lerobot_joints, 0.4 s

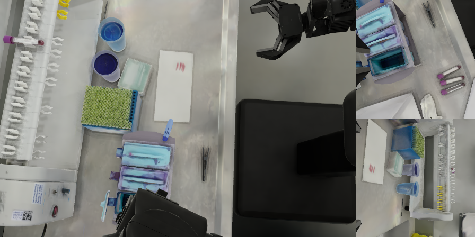R joints 71 -7 -6 -149 -8 2 5, 255 -229 132, 96 13 -25, 13 -99 -1, 107. L joints 45 148 43 -89 -21 -62 -32, 457 197 255, 15 -2 -99, 36 93 4, 19. Camera 405 140 879, 1 -19 -98, -100 -6 0
{"right_j1.pos": 70.6, "right_j2.pos": -7.3, "right_j3.pos": -5.7, "right_j4.pos": -149.2, "right_j5.pos": -8.0, "right_j6.pos": 1.7, "right_j7.pos": 4.6, "right_grip.pos": 100, "left_j1.pos": 45.5, "left_j2.pos": 148.1, "left_j3.pos": 43.3, "left_j4.pos": -88.6, "left_j5.pos": -21.3, "left_j6.pos": -62.1, "left_j7.pos": -32.3, "left_grip.pos": 18}

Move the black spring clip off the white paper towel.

{"right_j1.pos": 70.6, "right_j2.pos": -7.3, "right_j3.pos": -5.7, "right_j4.pos": -149.2, "right_j5.pos": -8.0, "right_j6.pos": 1.7, "right_j7.pos": 4.6, "right_grip.pos": 100, "left_j1.pos": 44.1, "left_j2.pos": 143.7, "left_j3.pos": 46.5, "left_j4.pos": -103.6, "left_j5.pos": -28.0, "left_j6.pos": -61.7, "left_j7.pos": -31.9, "left_grip.pos": 34}
